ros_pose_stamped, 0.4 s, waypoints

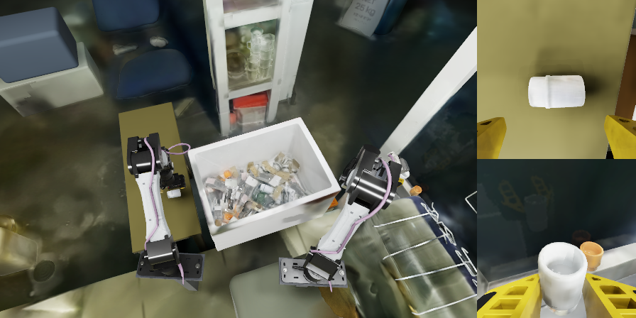R 325 -545 397, 8 -97 -24, -100 -8 1, 31. L 373 333 106, 2 4 -100, 28 -96 -3, 80. Camera -157 3 1281, 51 2 -86, 4 -100 0
right_pose: {position: {x: 0.3245, y: -0.5452, z: 0.3968}, orientation: {x: 0.580, y: -0.532, z: 0.452, w: 0.419}}
right_gripper: {position: 0.0308}
left_pose: {position: {x: 0.3729, y: 0.3331, z: 0.1063}, orientation: {x: -0.990, y: -0.139, z: -0.010, w: 0.016}}
left_gripper: {position: 0.0803}

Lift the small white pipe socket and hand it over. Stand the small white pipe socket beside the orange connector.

right_pose: {position: {x: 0.3268, y: -0.5830, z: 0.3717}, orientation: {x: 0.566, y: -0.551, z: 0.430, w: 0.437}}
right_gripper: {position: 0.0255}
left_pose: {position: {x: 0.3732, y: 0.3334, z: 0.0573}, orientation: {x: -0.990, y: -0.140, z: 0.008, w: 0.013}}
left_gripper: {position: 0.0818}
